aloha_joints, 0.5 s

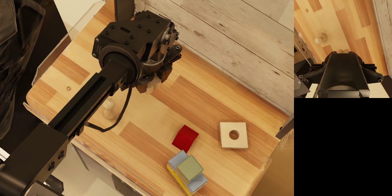R joints 7 2 24 2 64 -61, 285 39 116, 0 0 -100, 92 -39 0, 26. Camera 74 -109 767, 27 19 -94, 59 -81 0
[0.119, 0.042, 0.411, 0.029, 1.109, -1.072, 0.47]

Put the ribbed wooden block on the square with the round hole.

[-0.079, 0.121, 0.379, 0.036, 1.072, -1.129, 0.00]
